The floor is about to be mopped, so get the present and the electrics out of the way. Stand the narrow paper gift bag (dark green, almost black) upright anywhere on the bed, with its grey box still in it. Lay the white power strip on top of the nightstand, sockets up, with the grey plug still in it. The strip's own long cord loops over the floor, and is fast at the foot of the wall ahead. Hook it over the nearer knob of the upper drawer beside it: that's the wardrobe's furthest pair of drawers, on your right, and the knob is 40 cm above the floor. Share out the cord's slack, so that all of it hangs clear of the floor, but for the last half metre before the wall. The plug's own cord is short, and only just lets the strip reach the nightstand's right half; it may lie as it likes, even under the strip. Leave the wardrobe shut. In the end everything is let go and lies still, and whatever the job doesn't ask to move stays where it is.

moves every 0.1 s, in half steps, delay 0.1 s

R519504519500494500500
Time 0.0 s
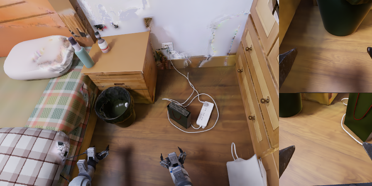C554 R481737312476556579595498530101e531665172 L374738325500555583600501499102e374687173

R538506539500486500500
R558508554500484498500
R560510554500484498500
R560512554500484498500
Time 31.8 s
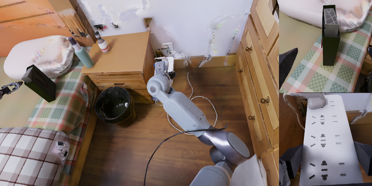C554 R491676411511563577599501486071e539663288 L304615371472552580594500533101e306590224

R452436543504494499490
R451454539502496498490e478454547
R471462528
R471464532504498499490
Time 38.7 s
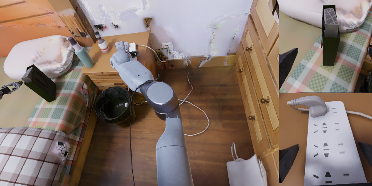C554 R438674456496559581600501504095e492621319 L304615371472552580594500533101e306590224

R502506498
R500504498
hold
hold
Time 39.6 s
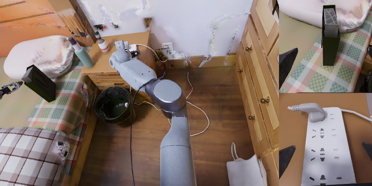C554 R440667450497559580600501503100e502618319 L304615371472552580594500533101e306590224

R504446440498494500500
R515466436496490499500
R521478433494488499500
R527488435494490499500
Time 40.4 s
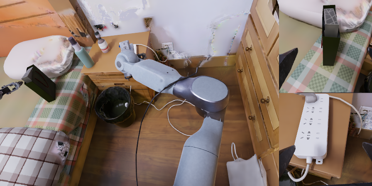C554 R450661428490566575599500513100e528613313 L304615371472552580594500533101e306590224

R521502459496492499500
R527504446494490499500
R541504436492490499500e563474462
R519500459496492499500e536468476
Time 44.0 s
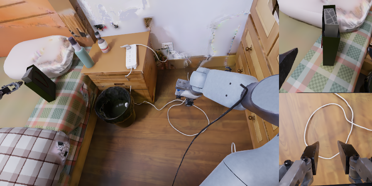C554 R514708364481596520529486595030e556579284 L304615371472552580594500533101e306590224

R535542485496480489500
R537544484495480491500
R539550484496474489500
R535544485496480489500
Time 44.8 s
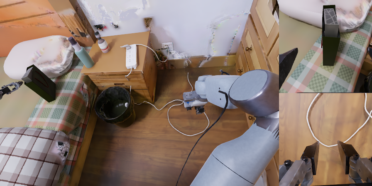C554 R528728357492599509494490599030e550584293 L304615371472552580594500533101e306590224

R527558494499474492500
R525552496499478492500
R525552496499478492500
R529560499500474490500
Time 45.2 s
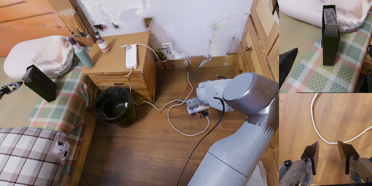C554 R534738355496600507477492597030e548590297 L304615371472552580594500533101e306590224

R525558496500478490500
R523560498499478492500
R522564502501474492500
R522562500501476492500e489550518
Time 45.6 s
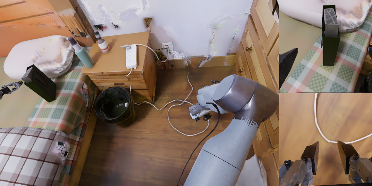C554 R539752355501600507457494590030e543599303 L304615371472552580594500533101e306590224

R522564500499478492500e490554514
R517568507501476492500
R515566509503476492500
R515566505501476494500
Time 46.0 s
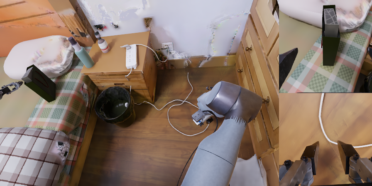C554 R543765355506599509442496581030e540609307 L304615371472552580594500533101e306590224

R519566505501476494500
R521562506501478492500
R514538502501486494500
R510530504501488496500e496530499
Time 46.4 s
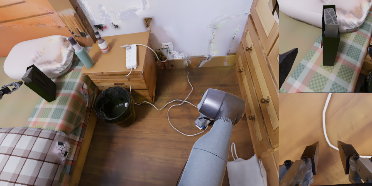C554 R547776355508599510432498573030e536618309 L304615371472552580594500533101e306590224

R509528506502488498500e498532498
R506530503502490498500
R506524503501492496500
R503520505500492498500
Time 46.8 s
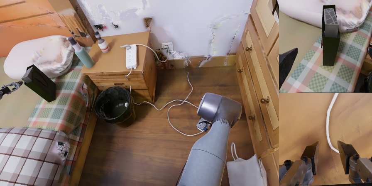C554 R549782355510599511426500567030e534624309 L304615371472552580594500533101e306590224

R505516505500492498500
R508514503500494498500
R501514504500494498500
R503514505
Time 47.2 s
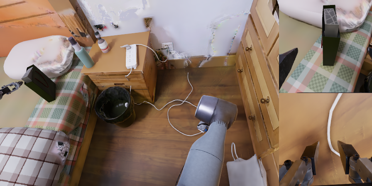C554 R550785355511599512423501564030e533628309 L304615371472552580594500533101e306590224

R502512502502496500500
R502506502
hold
hold
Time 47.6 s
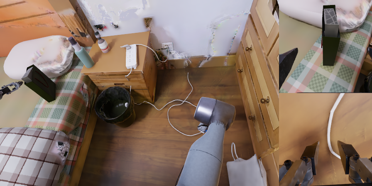C554 R550787356510599512422500562030e532630309 L304615371472552580594500533101e306590224

hold
R497508504
R495520505
R493520505
R493518507
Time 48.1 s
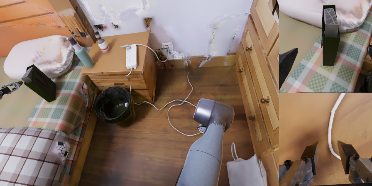C554 R550789356511599512422501562030e531632309 L304615371472552580594500533101e306590224

R495518507
R493522507
R493522507
R492520509
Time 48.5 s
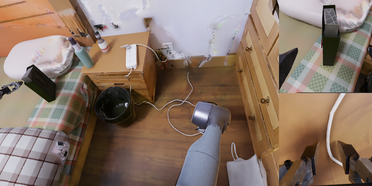C554 R550793357511599512422501562030e530637309 L304615371472552580594500533101e306590224

R492520509
R493516507
R495512503
R497506504
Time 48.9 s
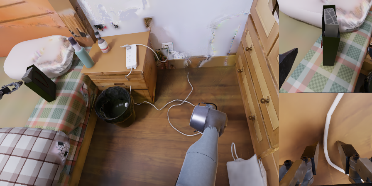C554 R549796358511599513422500562030e528641308 L304615371472552580594500533101e306590224

R496504499
R495502495
R493502495
R493502495
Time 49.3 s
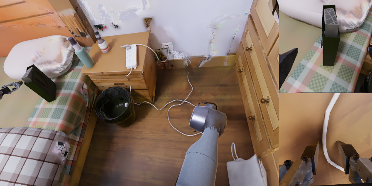C554 R549796358511599513422500562030e528641308 L304615371472552580594500533101e306590224

R494502497498498500470
R494504497498498500470
R494504499500500500480
hold
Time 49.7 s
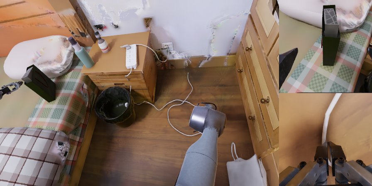C554 R549796358511599513421501562004e528642308 L304615371472552580594500533101e306590224

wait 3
R498500500
R498498500
hold
R500500500
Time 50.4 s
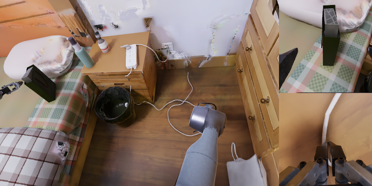C554 R548796358511599513422501562004e528641308 L304615371472552580594500533101e306590224

R500500500
hold
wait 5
R500482500
R500462500
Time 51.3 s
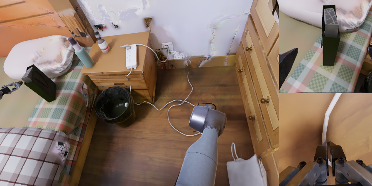C554 R548796358511599513422501562004e528640308 L304615371472552580594500533101e306590224

R502438502
R502428498
R501424496502510500496
R501424496504518501496
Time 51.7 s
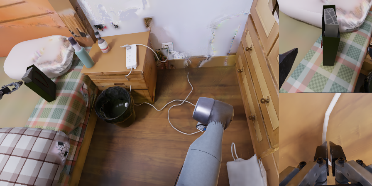C554 R549784358511598513422500563004e532628310 L304615371472552580594500533101e306590224

R499424494506528503496e550426480
R501424494508534503496e555432473
R497430495509538506496
R492436499509536506496
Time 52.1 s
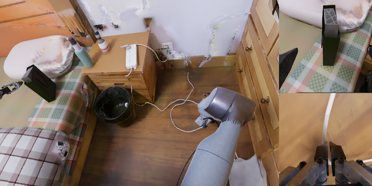C554 R550769358513598516438496578004e541614306 L304615371472552580594500533101e306590224

R496442497508536503496
R500446498508536503496
R498446500510536504496
R500446498510538504496
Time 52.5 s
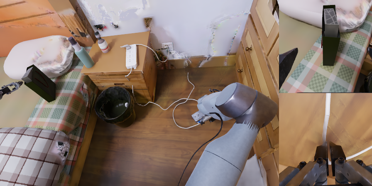C554 R550757358516597518461489591004e548605301 L304615371472552580594500533101e306590224

R498446498510538504496
R500446500510536504496e539480460
R502446498510536502496e539484458
R502446498512536502496
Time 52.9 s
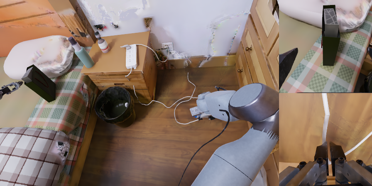C554 R551747358520596520487482598005e555600294 L304615371472552580594500533101e306590224

R501448496514536502496
R503448496514536502496
R505450495514534502496
R506448499516534503496
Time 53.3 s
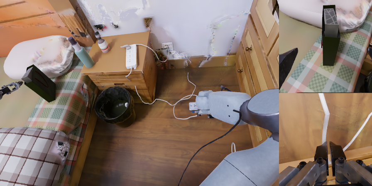C554 R552735358525594523516472595005e561596286 L304615371472552580594500533101e306590224

R509450495516534501496e498458486
R509450495518534499496e465422515
R519446495517532495496
R524450488517532495496
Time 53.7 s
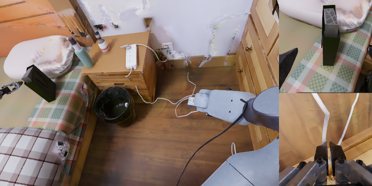C554 R554725358531591528540461583005e560587284 L304615371472552580594500533101e306590224

R522452487519532495496
R522452487519530495496e476452498
R522454487519530495496e485462493
R522454487519530495496
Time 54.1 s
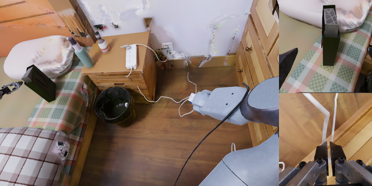C554 R558717356539586532555450567005e556579283 L304615371472552580594500533101e306590224

R521456485519530495496
R520456487521532495496e493480493
R518456491523530494496e479470505
R524454490522528491496
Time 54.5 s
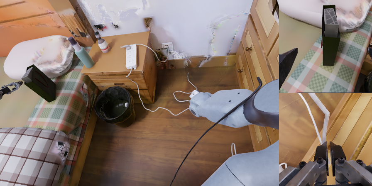C554 R562708354550580534566440545005e556575281 L304615371472552580594500533101e306590224

R525460484522530491496
R524458488524530492496e479478507
R520460487521528493496e474476510
R526456488522528491496
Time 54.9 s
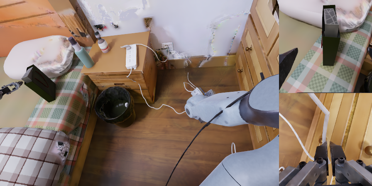C554 R568698352562570534570430516005e553572281 L304615371472552580594500533101e306590224

R527458486524530492496
R522458487524530492496
R522458489523530494496
R522458489521530493496
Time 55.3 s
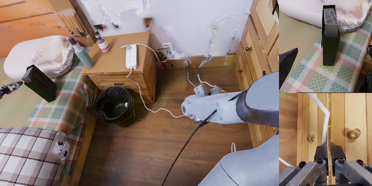C554 R573690349572562530567426492005e552570282 L304615371472552580594500533101e306590224

R524458488522530491496
R524456492524530492496
R520464491519524493496e476482512
R517470495517520495496e469476513
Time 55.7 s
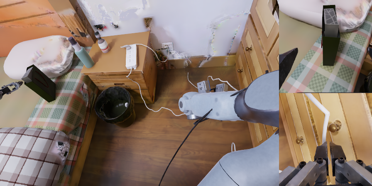C554 R578681346581554522558427464005e551570282 L304615371472552580594500533101e306590224

R512480498509510495496
R508492499
R504496501
R504498501
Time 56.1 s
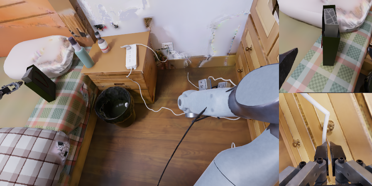C554 R579679346583552521556428459005e548568284 L304615371472552580594500533101e306590224

R504498501
R504498499
R502498498
hold
hold
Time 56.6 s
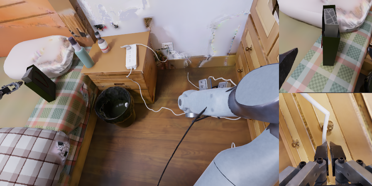C554 R580679346583552520555428459005e548568283 L304615371472552580594500533101e306590224

hold
R517504497502504502496
R535508496506506503496
R556514493509510506496
R567518489511514508496
R546510493507510505496
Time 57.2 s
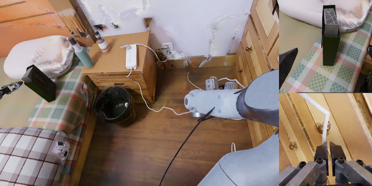C554 R587681345583553519555431453005e552569281 L304615371472552580594500533101e306590224

R541512495506506503496
R547518496508506503496
R553524488506508503496
R542522493504506503496e530528481
